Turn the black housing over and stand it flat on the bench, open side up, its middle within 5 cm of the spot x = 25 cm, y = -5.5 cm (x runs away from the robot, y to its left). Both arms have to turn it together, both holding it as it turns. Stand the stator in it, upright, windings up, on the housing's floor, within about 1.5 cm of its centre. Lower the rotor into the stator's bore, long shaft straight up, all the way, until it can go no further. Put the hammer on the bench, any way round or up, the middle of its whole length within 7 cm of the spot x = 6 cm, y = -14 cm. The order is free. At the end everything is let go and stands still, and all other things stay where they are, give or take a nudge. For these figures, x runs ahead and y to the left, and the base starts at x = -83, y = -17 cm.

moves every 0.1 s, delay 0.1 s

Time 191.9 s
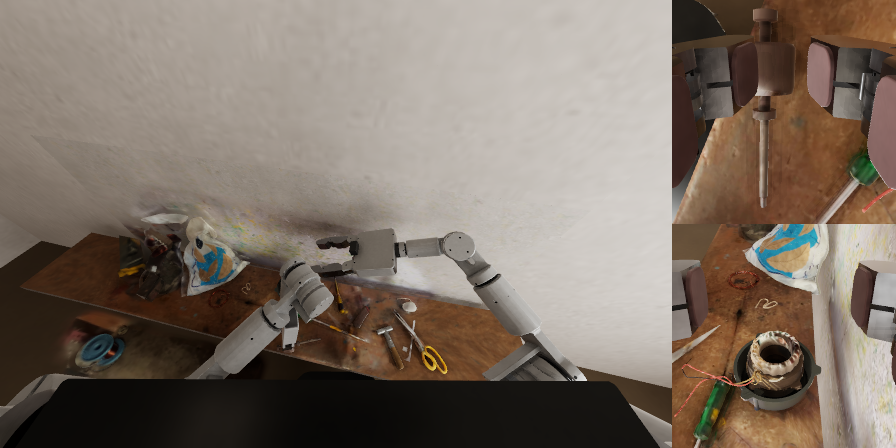C547 R486665364409538518519500598101e620641273 L456724314480598493480503598040e430645261 E500547

L500500500500500500507
hold
hold
hold
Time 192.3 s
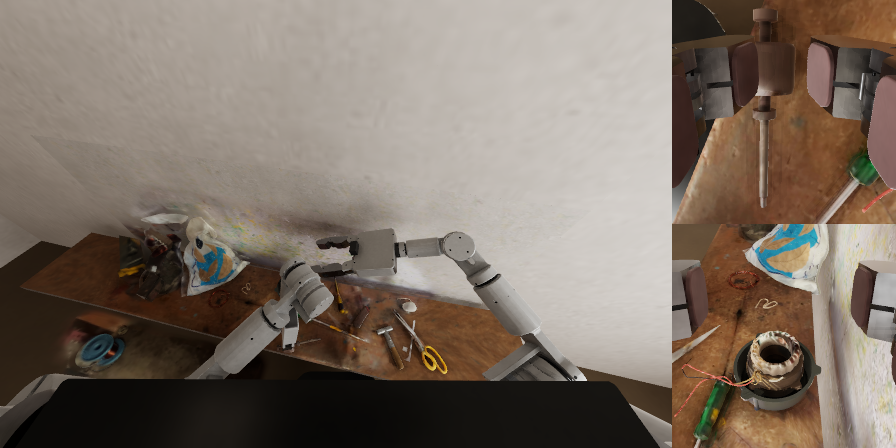C547 R486665364409538518519500598101e620641273 L456724314480598493480503598040e430645261 E500547

L499500500500500500507
hold
hold
hold
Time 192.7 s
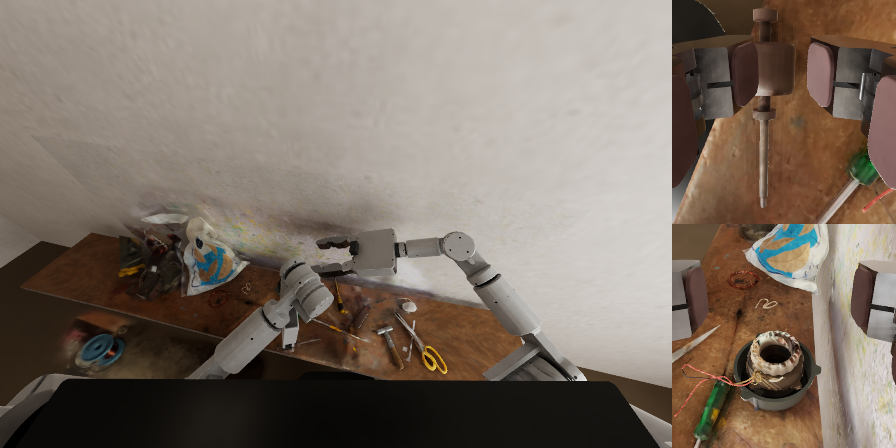C547 R486665364409538518519500598101e620641273 L456724314480598493480503598040e430645261 E500547

L501499500500500500507
hold
hold
hold
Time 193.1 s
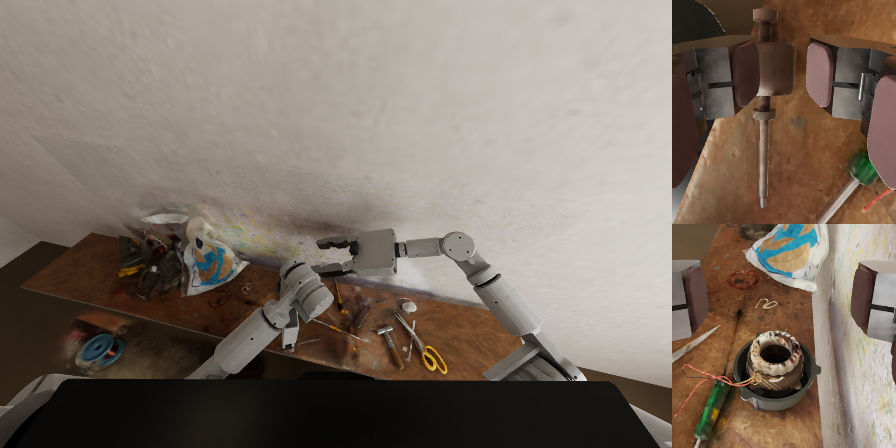C547 R486665364409538518519500598101e620641273 L456724314480598493480503598040e430645261 E500547

L500500500500500500506
hold
hold
hold
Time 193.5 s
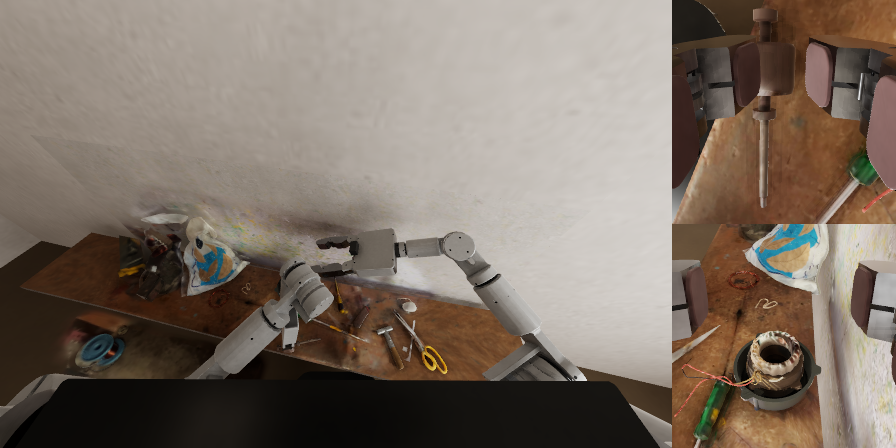C547 R486665364409538518519500598101e620641273 L456724314480598493480503598040e430645261 E500547

L500499500500500500506
hold
hold
L500499500500500500505
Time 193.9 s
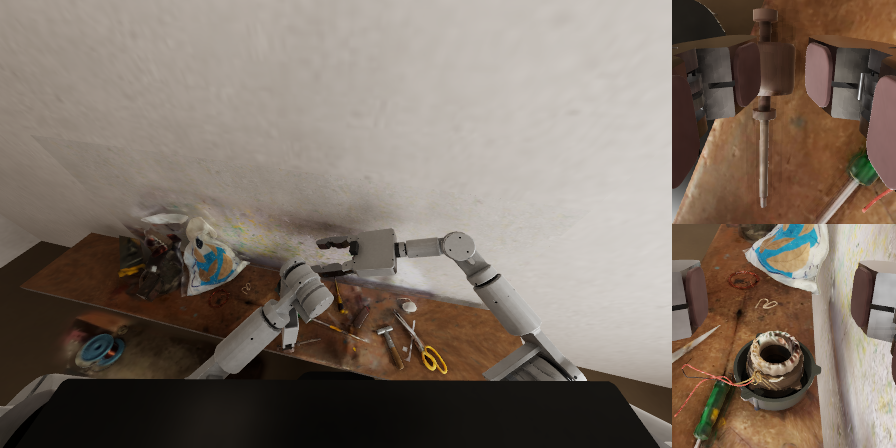C547 R486665364409538518519500598101e620641273 L456724314480598493480503598040e430645261 E500547

hold
hold
hold
L500500500500500500505
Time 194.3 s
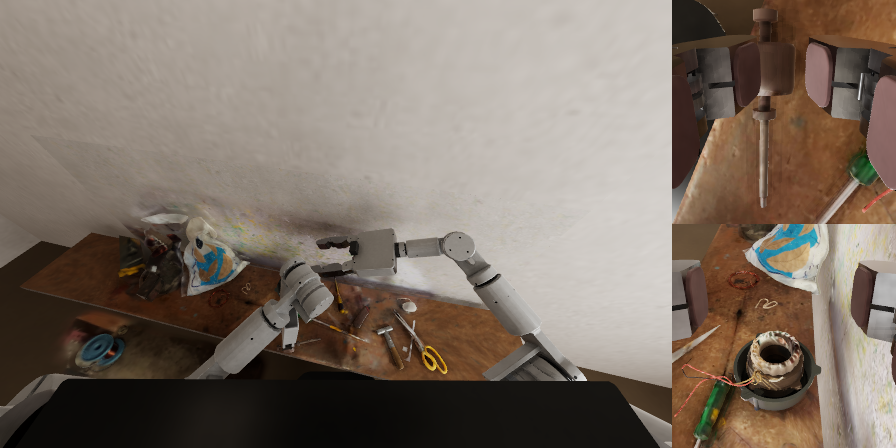C547 R486665364409538518519500598101e620641273 L456724314480598493480503598041e430645261 E500547

hold
hold
hold
L500499501500500500506
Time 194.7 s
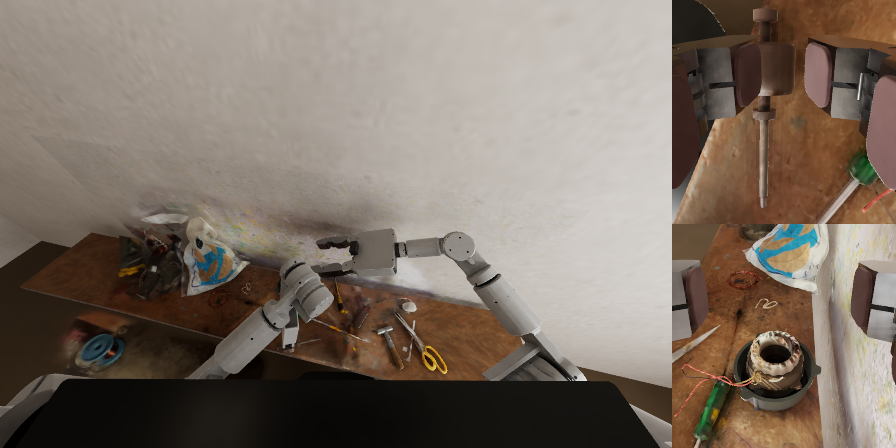C547 R486665364409538518519500598101e620641273 L456724314480598493480503598041e430645261 E500547

L502501499501500500540
L504502496501500500540
L506503495501500500515
L507504494
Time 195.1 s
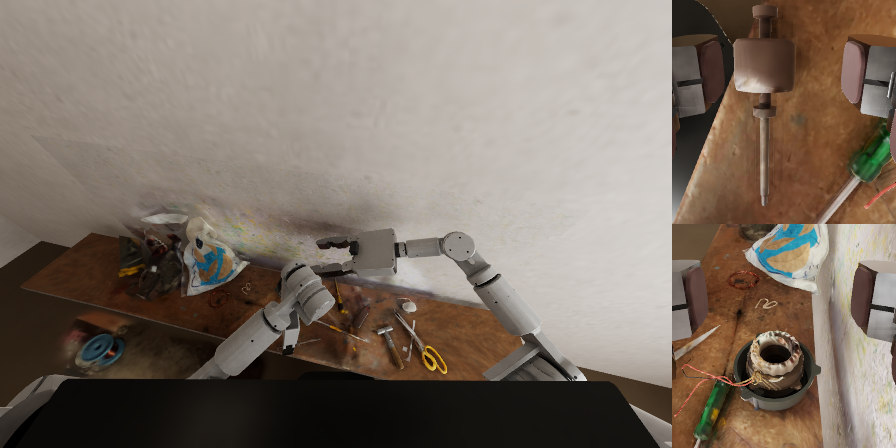C547 R486665364409538518519500598101e620641273 L456724314480598494481502598083e430645261 E500547

L507505494500500500505
L507506494
L504511496
L501515497501500500505
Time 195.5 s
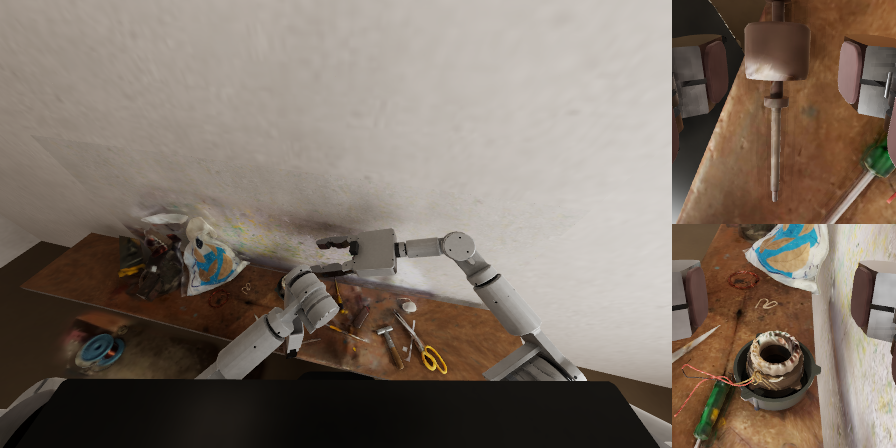C547 R486665364409538518519500598101e620641273 L459727312481598495481501598083e431645258 E500547

L498517498e499502490
L497518498e500501491
L498516498499500500507
L498514499
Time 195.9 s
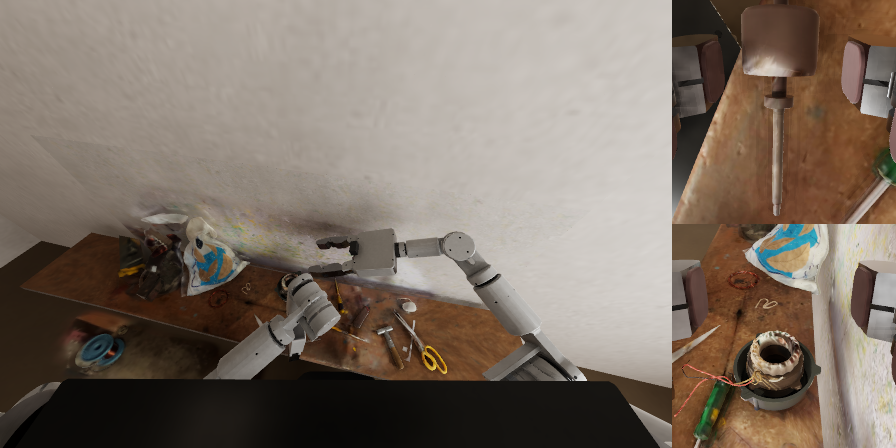C547 R486665364409538518519500598101e620641273 L460733312481598496481500598084e430646255 E500547

L498509499
L498504500500500500506
L500502500
hold
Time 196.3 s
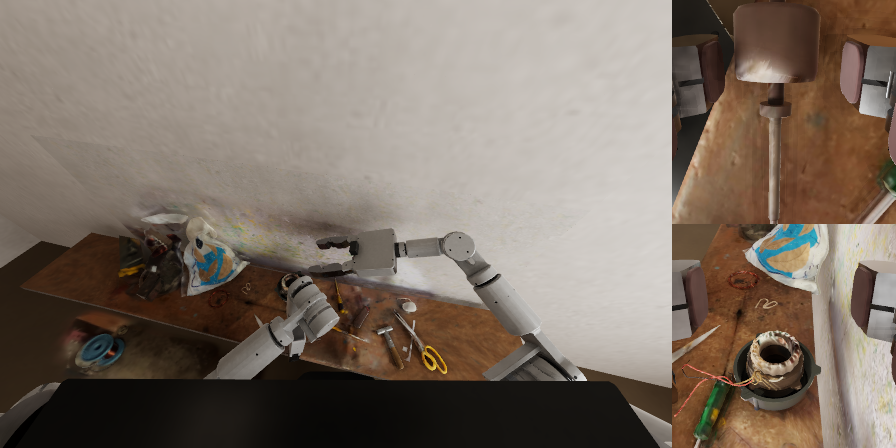C547 R486665364409538518519500598101e620641273 L460736312481598496481500598084e429647255 E500547

L500500500500500500505
L500499500
hold
hold
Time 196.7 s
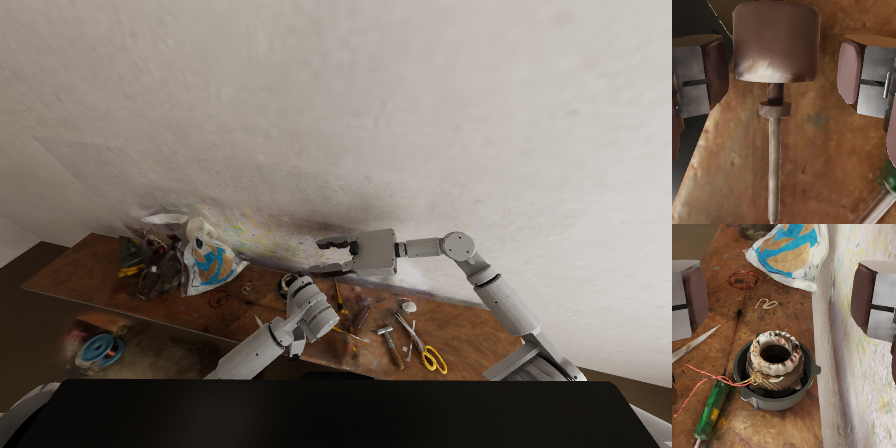C547 R486665364409538518519500598101e620641273 L460737312481598496481500598082e429647255 E500547

hold
hold
hold
hold
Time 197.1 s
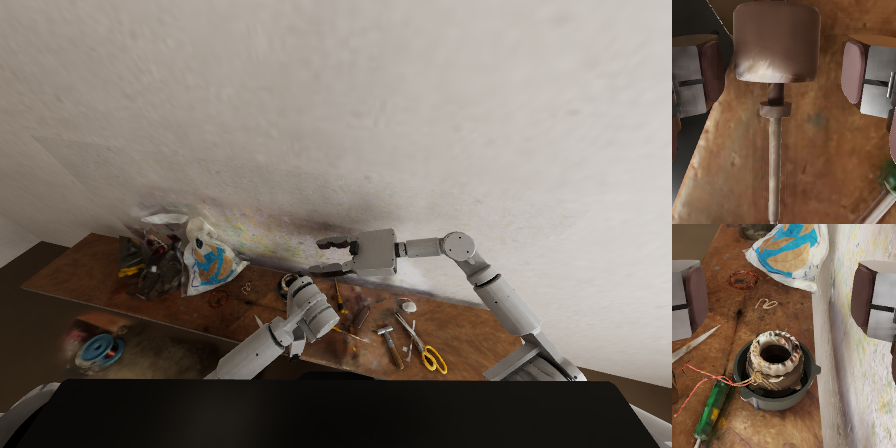C547 R486665364409538518519500598101e620641273 L460737312481598496481500598085e429647255 E500547

hold
hold
hold
hold
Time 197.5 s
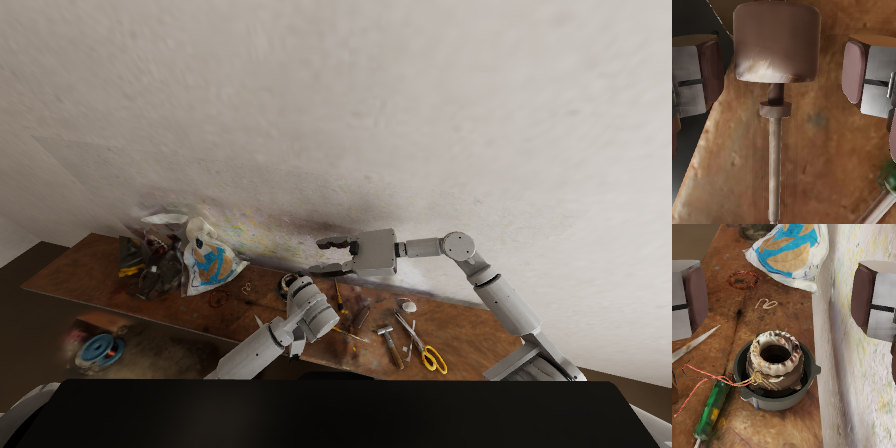C547 R486665364409538518519500598101e620641273 L460737312481598496481500598084e429647255 E500547

hold
L500500500500500500506
hold
hold
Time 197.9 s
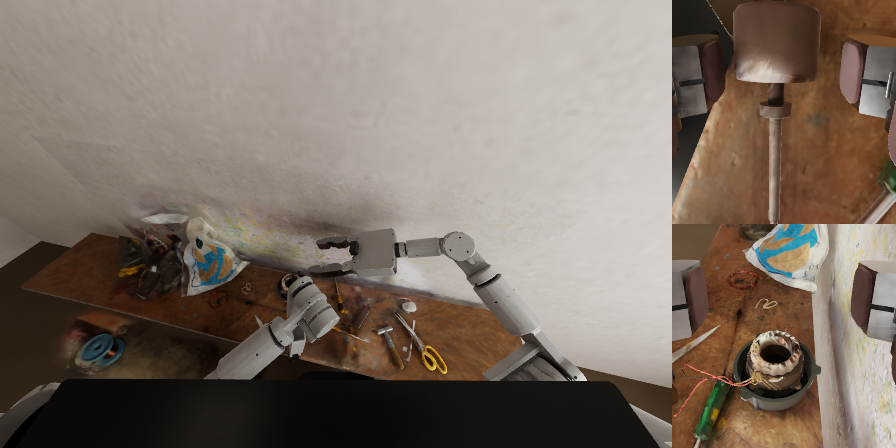C547 R486665364409538518519500598101e620641273 L460737312481598496481500598082e429647255 E500547

L500499500500500500506
hold
hold
L500500500500500500505
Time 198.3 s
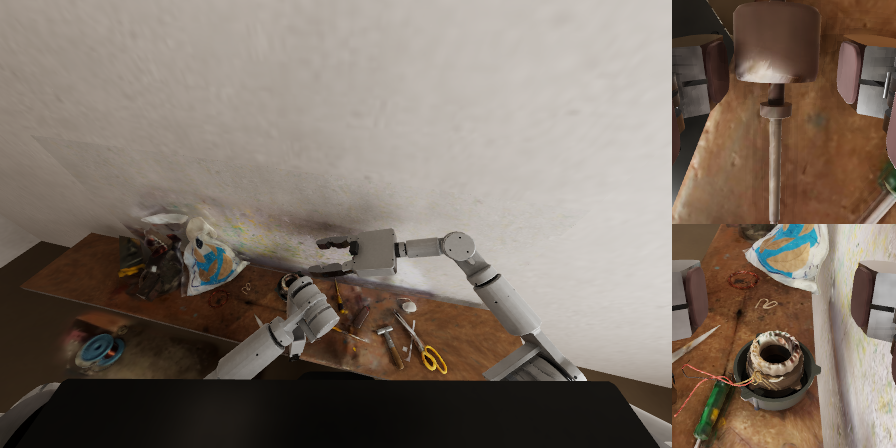C547 R486665364409538518519500598101e620641273 L460737312481598496481500598082e429647255 E500547

hold
hold
hold
hold
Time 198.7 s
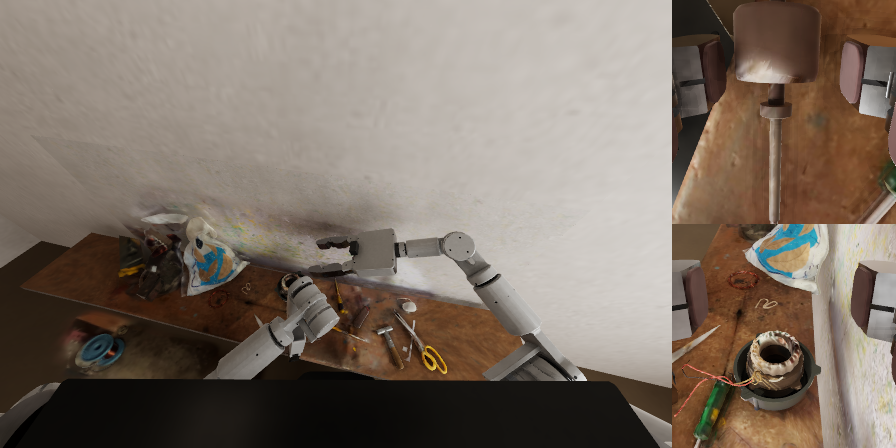C547 R486665364409538518519500598101e620641273 L460737312481598496481500598084e429647255 E500547

hold
hold
L500499500500500500505
hold
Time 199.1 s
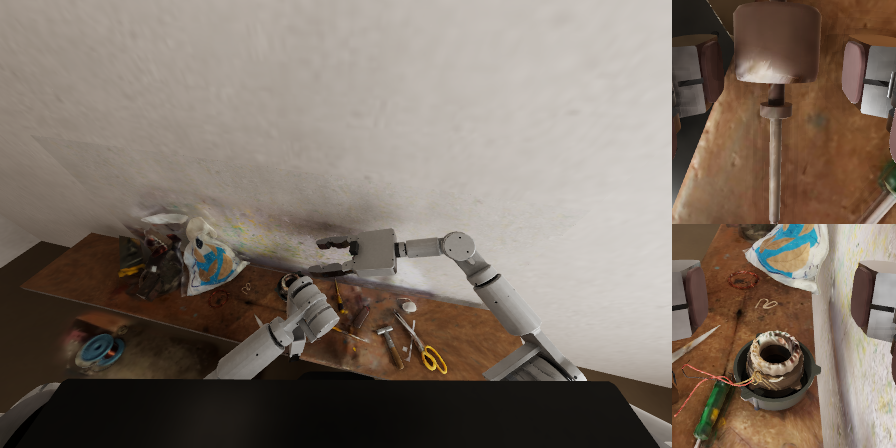C547 R486665364409538518519500598101e620641273 L460737312481598496481500598084e429647255 E500547

hold
L500500500500500500506
hold
hold
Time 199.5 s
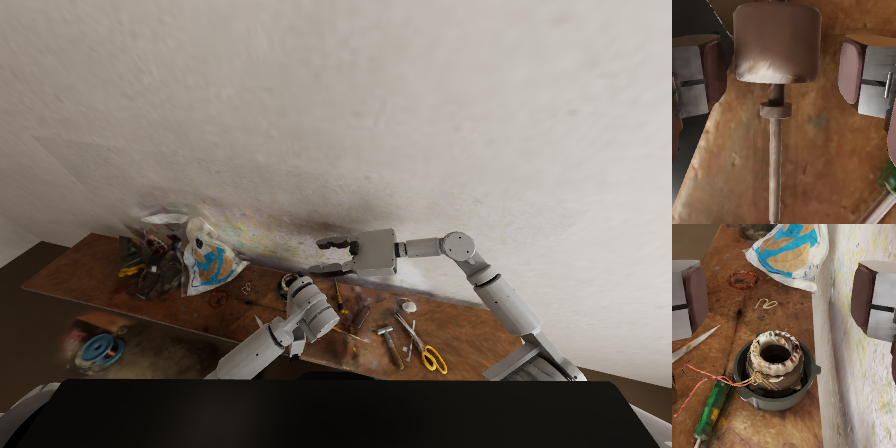C547 R486665364409538518519500598101e620641273 L460737312481598496481500598080e429647255 E500547

L500499500500500500507
hold
hold
hold
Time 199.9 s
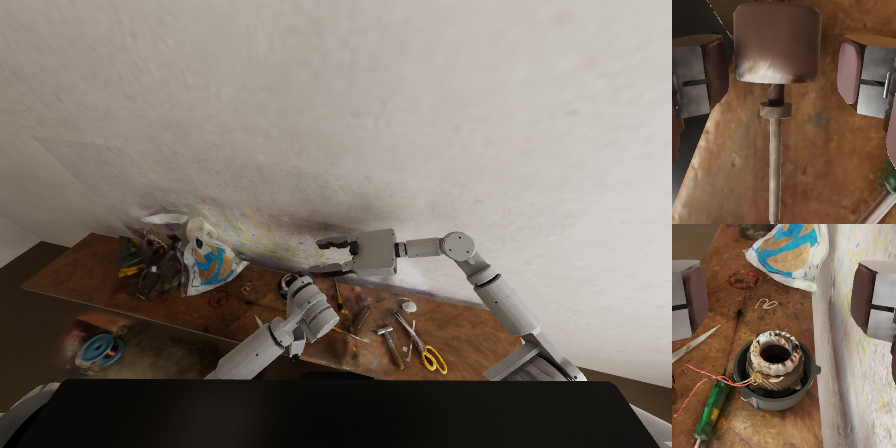C547 R486665364409538518519500598101e620641273 L460737312481598496481500598082e429647255 E500547

hold
hold
hold
hold
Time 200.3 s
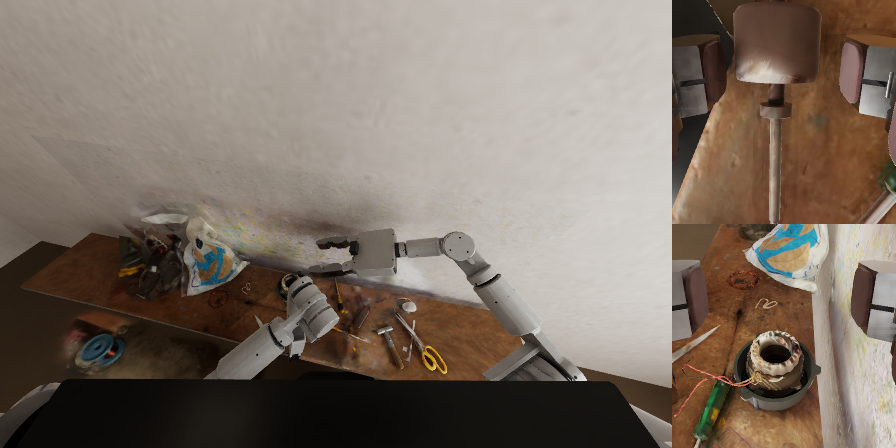C547 R486665364409538518519500598101e620641273 L460737312481598496481500598084e429647255 E500547

hold
hold
hold
hold
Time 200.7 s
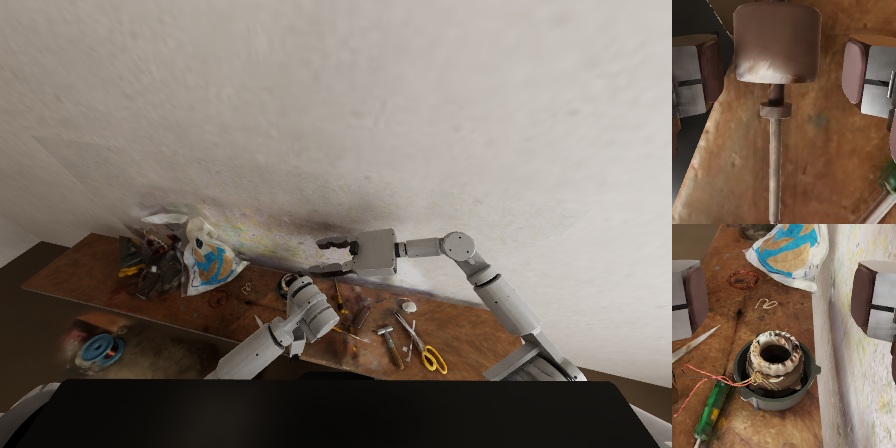C547 R486665364409538518519500598101e620641273 L460737312481598496481500598084e429647255 E500547

hold
L500500500500500500506
hold
L499500499500500500483
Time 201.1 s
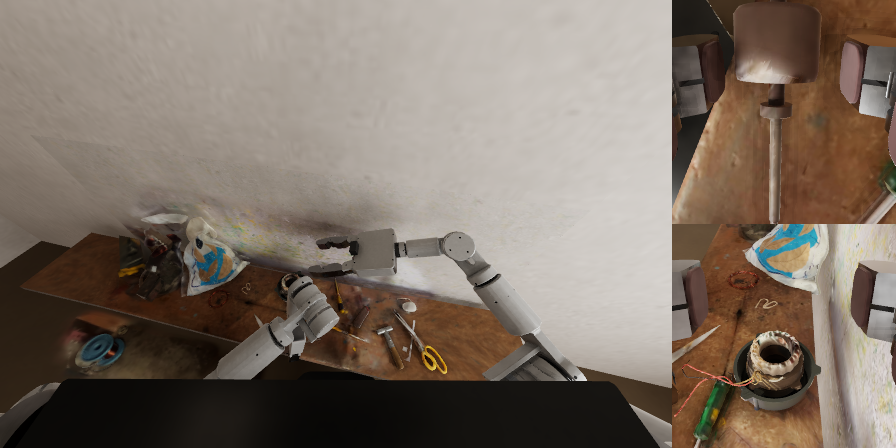C547 R486665364409538518519500598101e620641273 L460737312481598496481500598082e429647255 E500547

L499500499500500500487
L498501498500500500508
L498501497
L498501497500500500478
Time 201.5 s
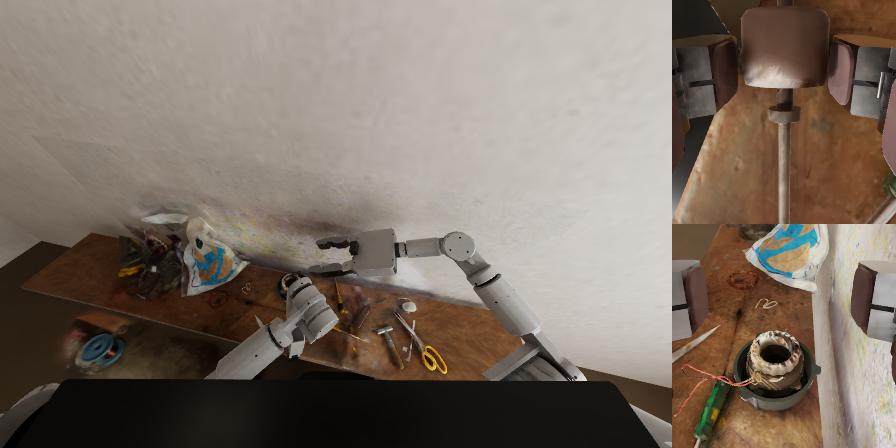C547 R486665364409538518519500598101e620641273 L459737311481598496481500598065e429647254 E500547

L498501498500500500481
hold
L500500500500500500511
L500500500
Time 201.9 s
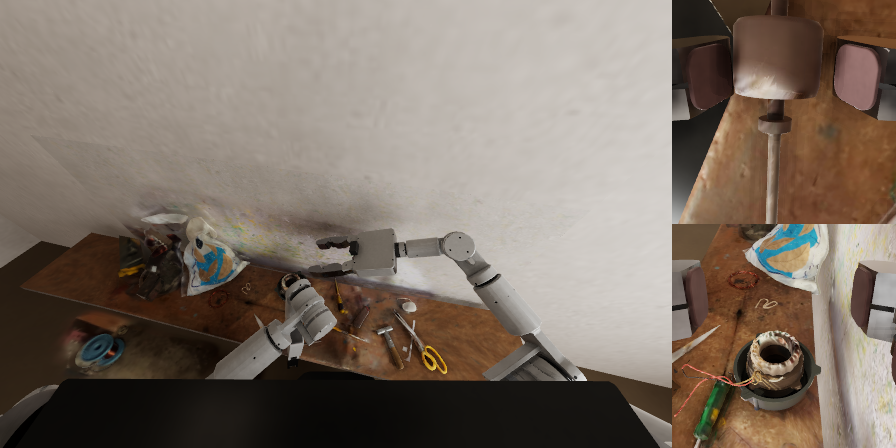C547 R486665364409538518519500598101e620641273 L459738310481598495480501598046e428647253 E500547

L499501500
L499500500500500500505
L499499499500500500505
L499494499
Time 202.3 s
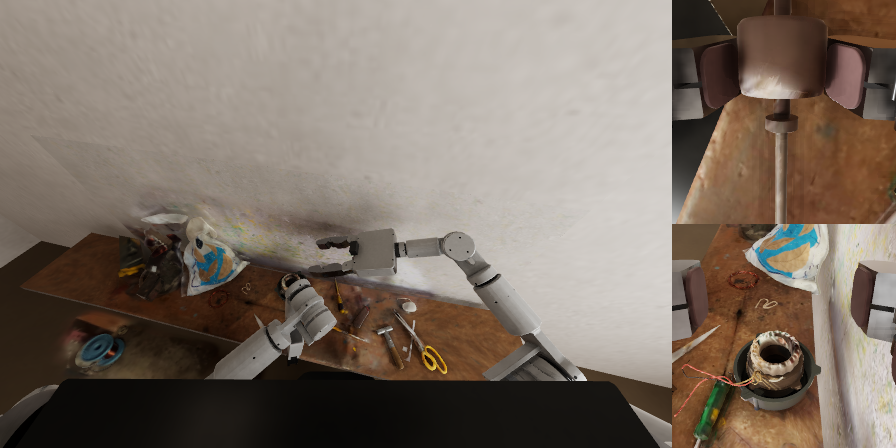C547 R486665364409538518519500598101e620641273 L459738310481598496480501598044e428647253 E500547

L499490500
L500489501500500500505
L501489500500500500505
L501491500500500500506
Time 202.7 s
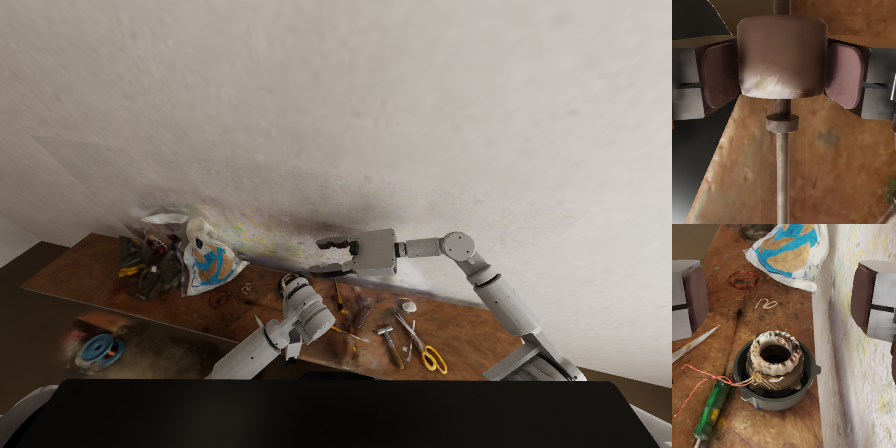C547 R486666364409538518519500598101e620641273 L457735309481598495480501598044e428647253 E500547

L501494500
L500497500500500500506
L500498500500500500505
L500499501
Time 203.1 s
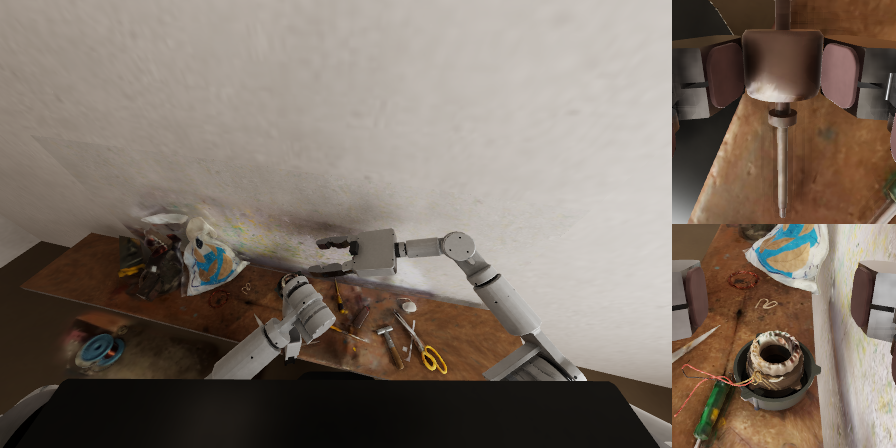C547 R486666364409538518519500598101e620641273 L457734309481598495480501598043e429647253 E500547

hold
hold
hold
hold
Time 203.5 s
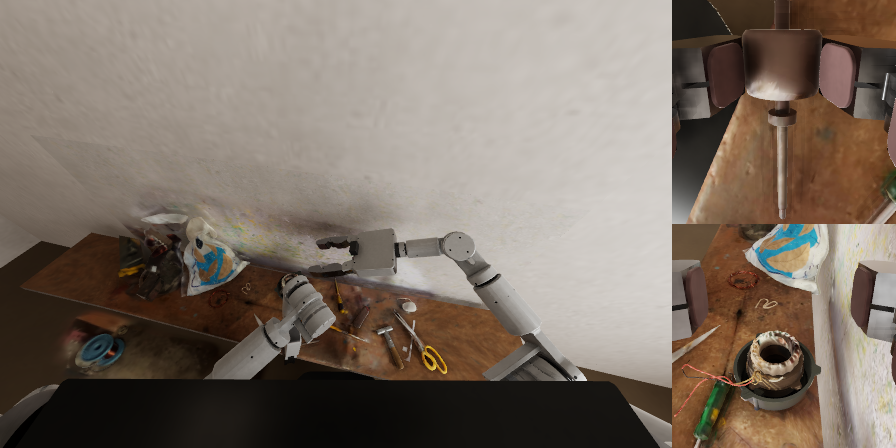C547 R486666364409538518519500598101e620641273 L457733309480598495480501598043e429647254 E500547

L499499503500503500500
L497499505500507500500
L494500509501510500500
L493500511501512500500
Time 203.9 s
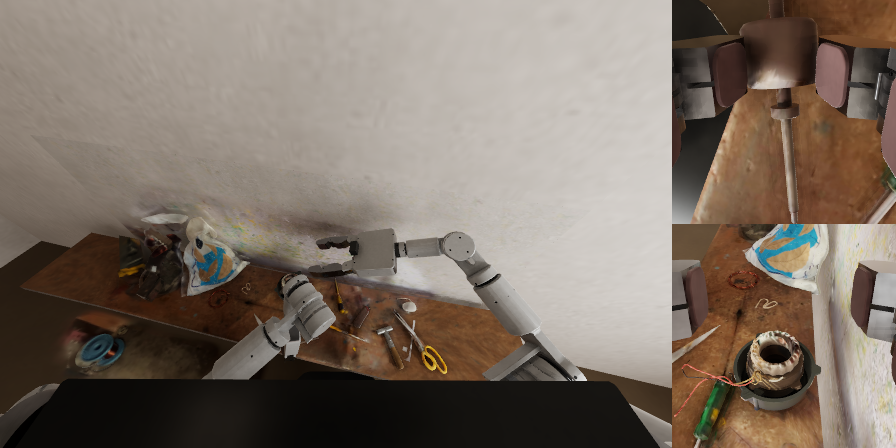C547 R486666364409538518519500598101e620641273 L457733311481598496487501599043e428647254 E500547

L492500512500513501500
L500500500500500500500
L500500500500500500500
L499499502
